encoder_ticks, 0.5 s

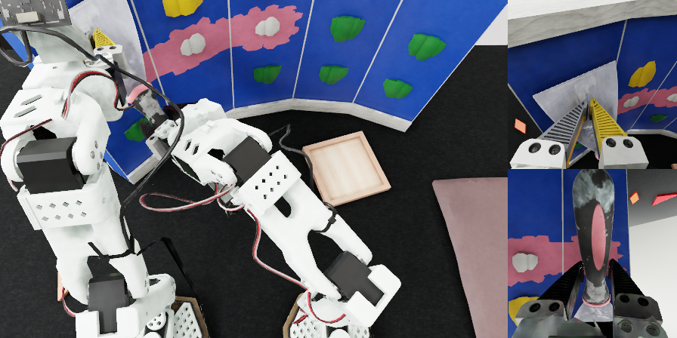R joints -46 -5 -15 53 92, 205 105 230, 60 60 -53, -71 71 1, 20. L joints -12 -17 -41 78 -88, 234 129 320, 94 11 -33, 11 -99 -1, 0. Camera -12 3 573, 42 -3 -91, -1 -100 2
1524,1991,1874,2651,3097,20,1910,1856,1580,2935,1051,0

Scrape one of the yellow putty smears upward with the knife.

1575,1830,2150,2543,3095,0,2045,1831,1568,3004,1048,0
